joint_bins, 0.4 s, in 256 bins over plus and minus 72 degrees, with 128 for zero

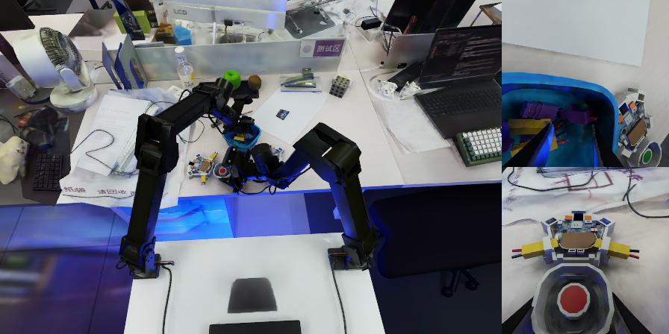R joints 41 122 49 45 -26 -15, 308 81 15, 28 86 -44, 95 -31 0, 62. L joints -25 136 116 -49 27 -1, 449 -2 55, 6 -54 -84, -50 -74 44, 32. Camera -171 -9 830, 52 0 -85, -4 -100 -2

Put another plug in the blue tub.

128 128 128 128 128 128 62 128 125 127 126 126 127 97
